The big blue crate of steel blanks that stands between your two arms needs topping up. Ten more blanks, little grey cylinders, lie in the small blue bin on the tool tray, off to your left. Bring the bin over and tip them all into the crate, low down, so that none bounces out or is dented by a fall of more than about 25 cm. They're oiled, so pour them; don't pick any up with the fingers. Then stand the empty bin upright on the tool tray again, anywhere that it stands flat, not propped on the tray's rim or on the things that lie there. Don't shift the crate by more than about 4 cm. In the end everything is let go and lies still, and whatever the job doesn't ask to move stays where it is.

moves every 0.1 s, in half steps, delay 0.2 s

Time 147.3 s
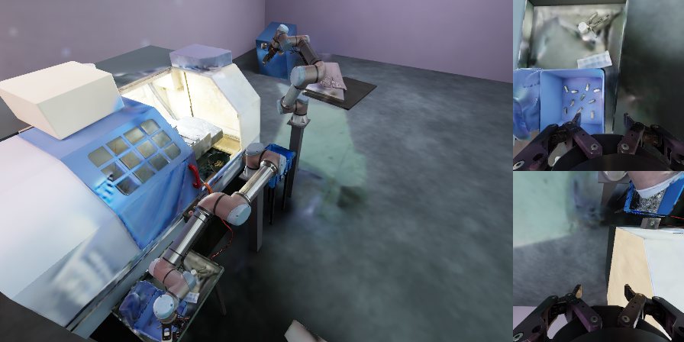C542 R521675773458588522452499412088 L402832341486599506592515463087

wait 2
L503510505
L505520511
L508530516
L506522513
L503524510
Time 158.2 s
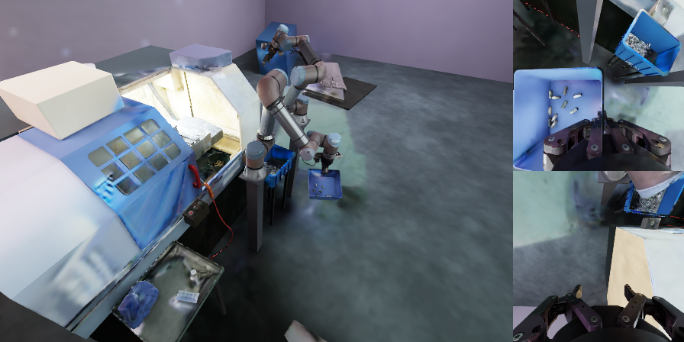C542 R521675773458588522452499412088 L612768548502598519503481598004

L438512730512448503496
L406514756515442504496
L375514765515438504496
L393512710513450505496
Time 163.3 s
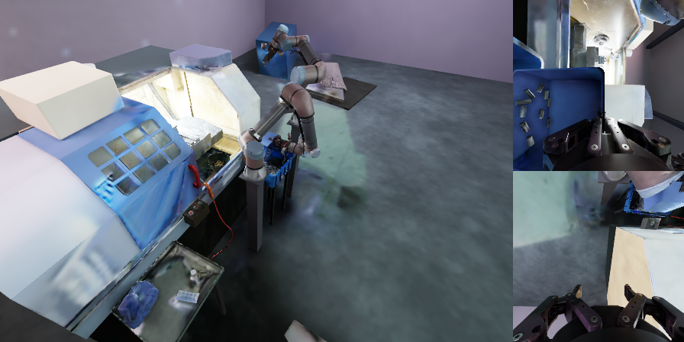C542 R521675773458588522452499412088 L529774646414490550508400495004

L527506482514500524496
L525494474506500513496
L526482465500502500496
L537460440490502485496
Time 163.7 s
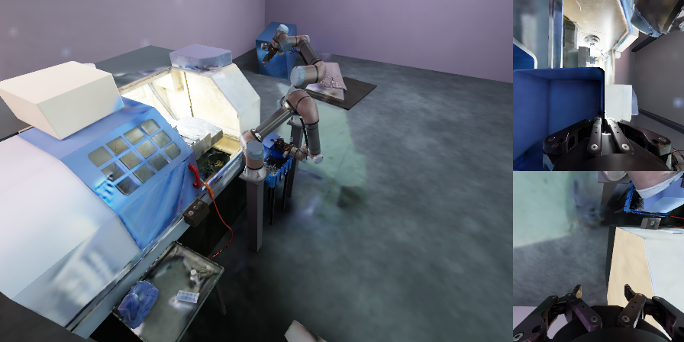C542 R521675773458588522452499412088 L533775644416477549520403489004

L548442419482504473496
L560424395475506461496
L569414380469506455496
L574406369467508449496
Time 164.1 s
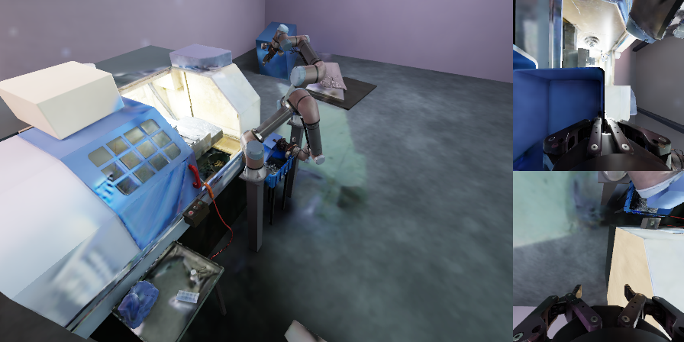C542 R521675773458588522452499412088 L538770637415485551513401492004

L557428397472506460496
L558426394472506460496
L560422391471506458496
L568414378469506455496
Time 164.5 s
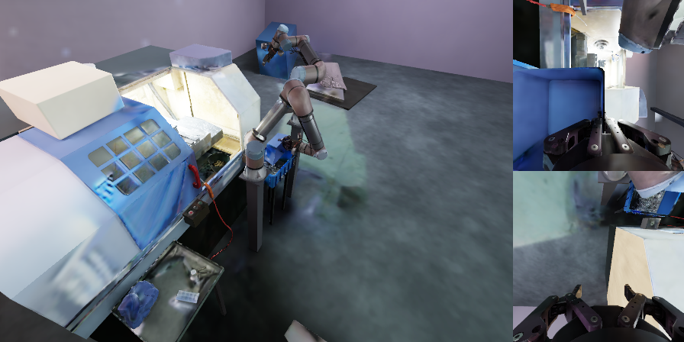C542 R521675773458588522452499412088 L546759623416508553494400505004

L574406369467506449496
L559426396473506462496
L560424393472506460496
L562420390471506458496
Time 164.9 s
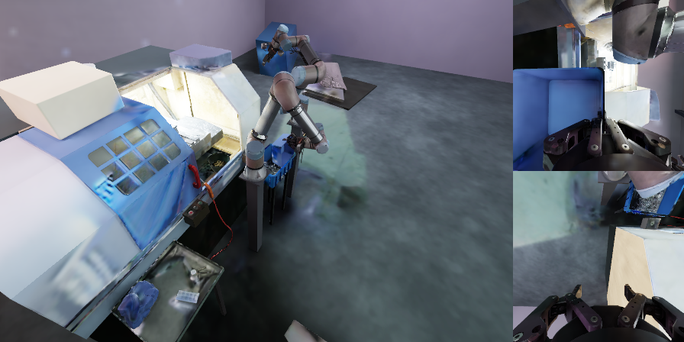C542 R521675773458588522452499412088 L554749609421530553476405517004

L569412380469506455496
L563418387471506458496
L558426399475506461496
L540448427482504473496
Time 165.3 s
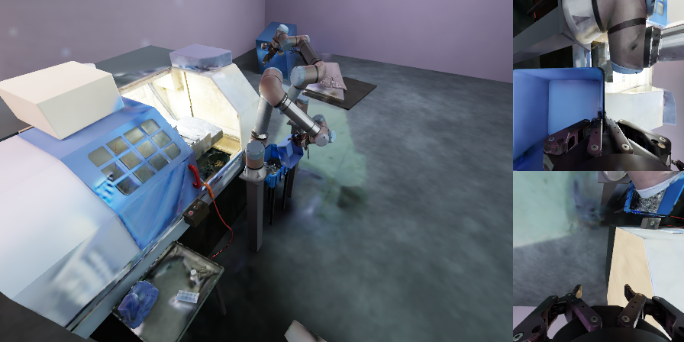C542 R521675773458588522452499412088 L562739595430551550459414530004

L527466454488502484496
L514480473494502492496
L506490486
L503494492
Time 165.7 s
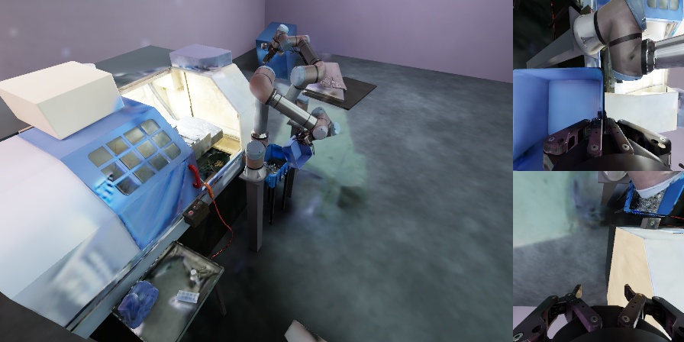C542 R521675773458588522452499412088 L566734588436560548452420535004

L502498495
hold
hold
hold
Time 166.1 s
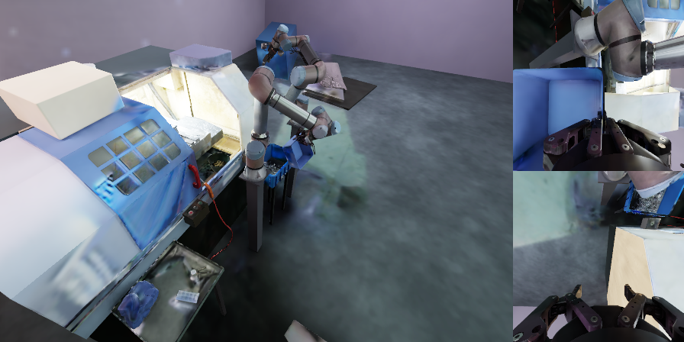C542 R521675773458588522452499412088 L567733587436560548452420536004

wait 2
L504502498
L517508485497504499496
L538518464495512498496
L563530434489522496496
L589544399485532496496
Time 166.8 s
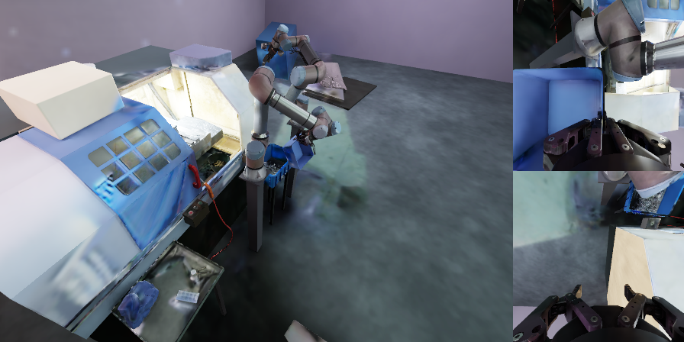C542 R521675773458588522452499412088 L568734586437561548452420537004

L608558361478542495496
L624570320473552495496
L629584275470560497496
L599568314477550498496
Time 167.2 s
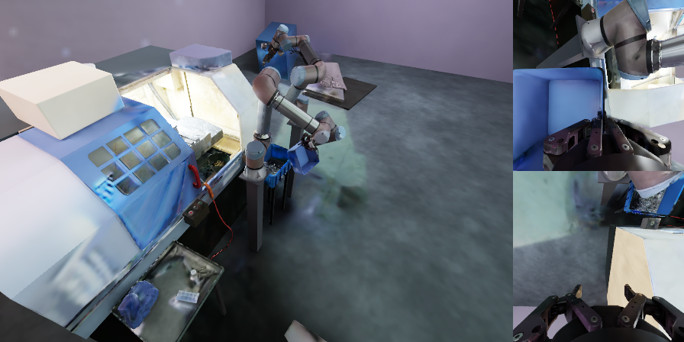C542 R521675773458588522452499412088 L579739574445565552456424549004

L594578281472556498496
L580588243469564500496
L560572289476552501496
L548586241470562501496
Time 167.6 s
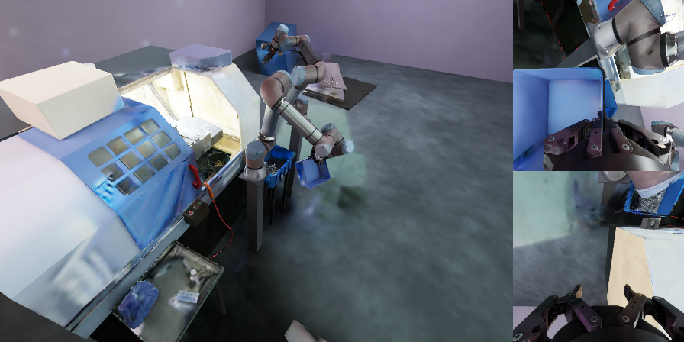C542 R521675773458588522452499412088 L592748548458572555469431566004

L529564304479546502496
L513582247473560504496
L503564305479546503496
L481584240474562506496
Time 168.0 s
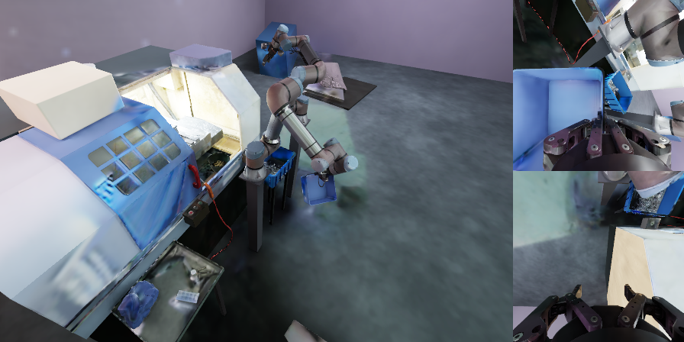C542 R521675773458588522452499412088 L598757521470578555486439578004

L479566299480548505496
L445586235472564507496
L452568295478550506496
L409590233471566509496
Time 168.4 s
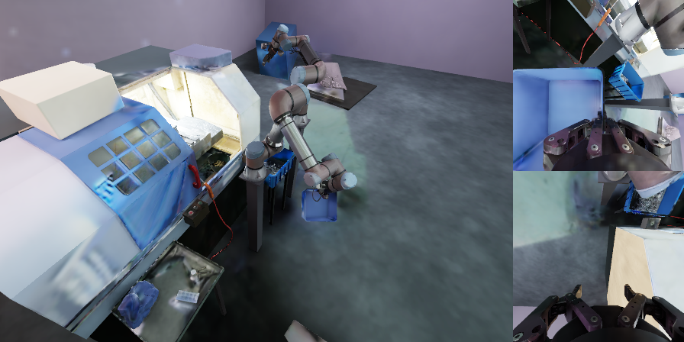C542 R521675773458588522452499412088 L596766493481583553506447584004

L422570293479552508496
L369592239472568511496
L392572299480552510496
L332594250473570513496
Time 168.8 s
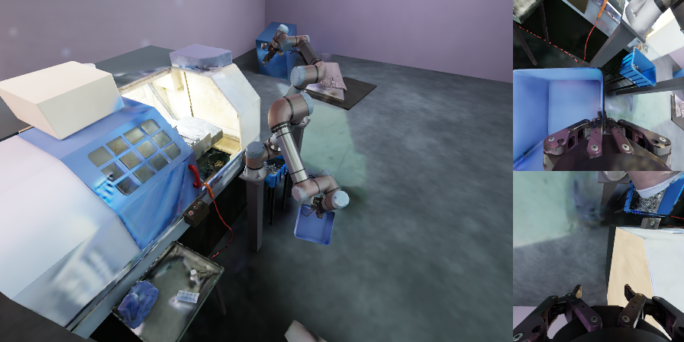C542 R521675773458588522452499412088 L587776465491587548529456585004

L364572310481554511496
L298594271474572515496
L337572328481556511496
L267594297477572516496
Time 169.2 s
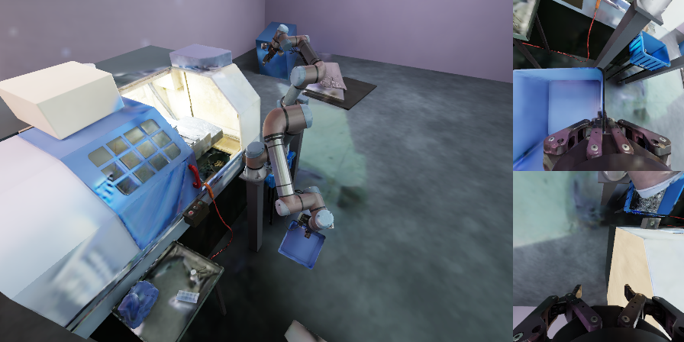C542 R521675773458588522452499412088 L570786438498591541552466579004

L314572350482554513496
L243592327477570518496
L297570374483554515496
L225590362478570519496
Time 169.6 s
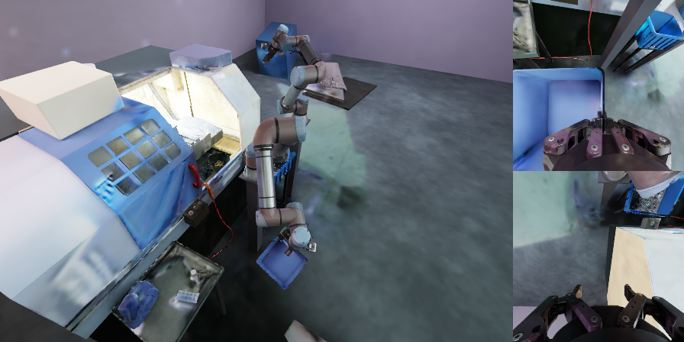C542 R521675773458588522452499412088 L546795416502595533572476565004

L285568400485554514496
L214586396481570520496
L278566427485554516496
L212584433483568519496
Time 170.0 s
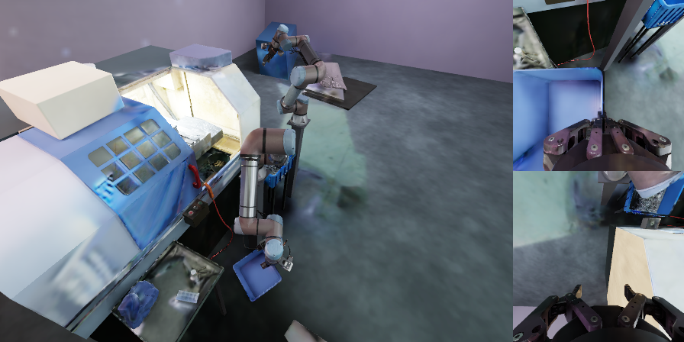C542 R521675773458588522452499412088 L517805401503597524588486545004

L277564457487552515496
L215580467485564519496
L282560481489550514496
L227574496486562518496
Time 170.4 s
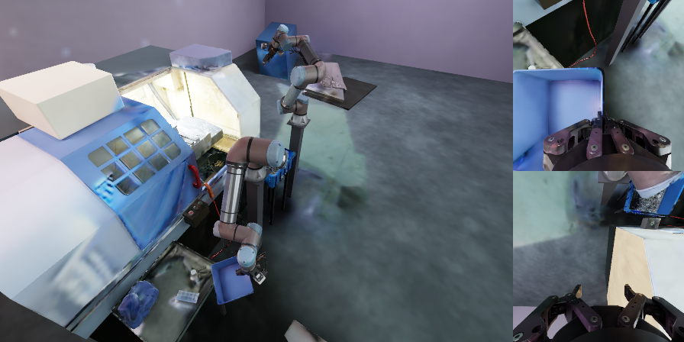C542 R521675773458588522452499412088 L487814393501598518597495522004

L292556503489548514496
L246568521488558517496
L308552522491544513496
L269562541491552518496
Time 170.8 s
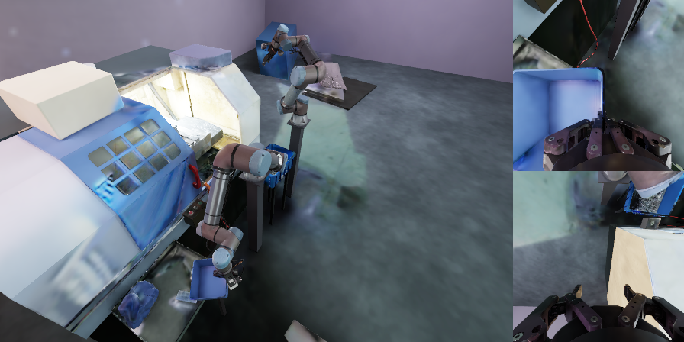C542 R521675773458588522452499412088 L458822392498599513600502500004

L247566560489558519496
L294554553492546515496
L286556568491550518496
L297554576493548517496
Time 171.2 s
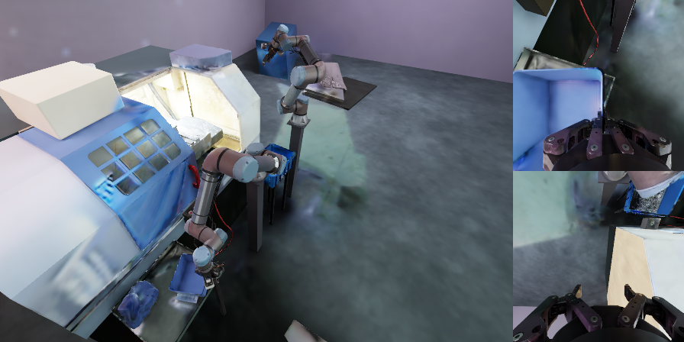C542 R521675773458588522452499412088 L430829397494599510597508478004

L308552582493546517496
L331546577494542514496
L373534564494532512496
L418524542496522506496
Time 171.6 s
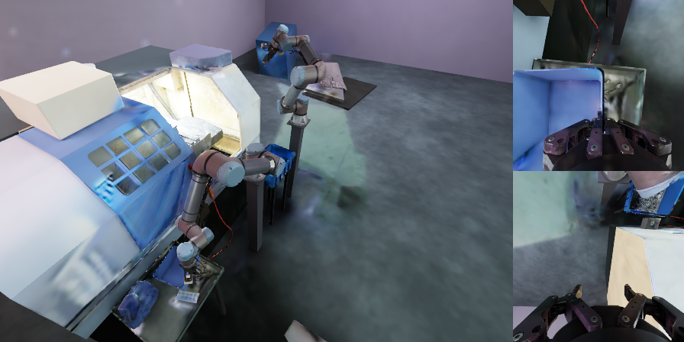C542 R521675773458588522452499412088 L406835406489599508590514459004

L452514525497512504496
L476508514499506503496
L487504506
L495502503
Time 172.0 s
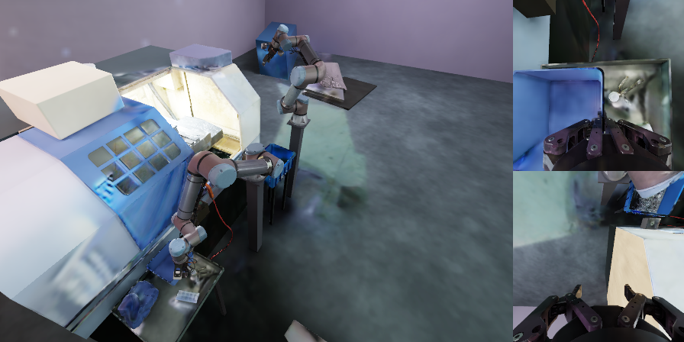C542 R521675773458588522452499412088 L397838411487599508586515451004

hold
hold
hold
hold
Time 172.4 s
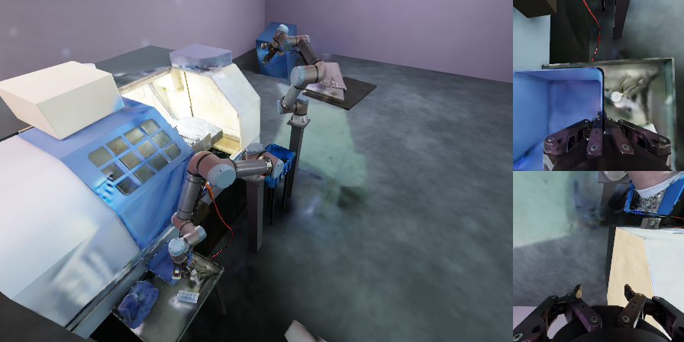C542 R521675773458588522452499412088 L396838411486599508586516451004

L500512500
L498524501
L496534502
L495542503
L495542503
L496540502
L498538501
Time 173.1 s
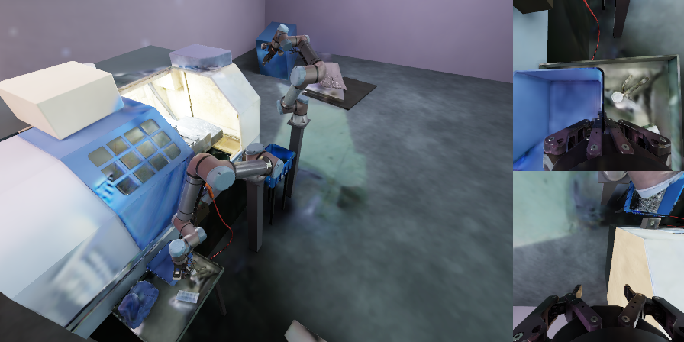C542 R521675773458588522452499412088 L395843412486599508586516451004

L498528501500500500527
L500520500500500500527
L500510500500500500527
L500506500500500500527
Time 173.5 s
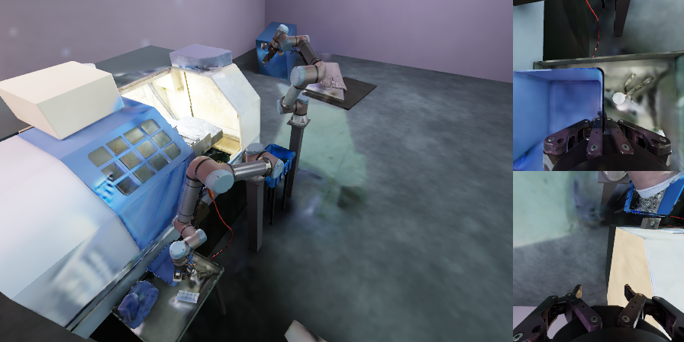C542 R521675773458588522452499412088 L395846412486599508586516451004

L501502502499500498514
hold
hold
hold
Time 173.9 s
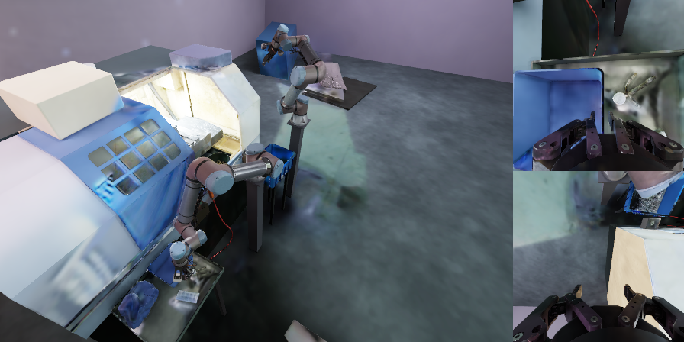C542 R521675773458588522452499412088 L395847412486599508586516451031

hold
hold
hold
hold
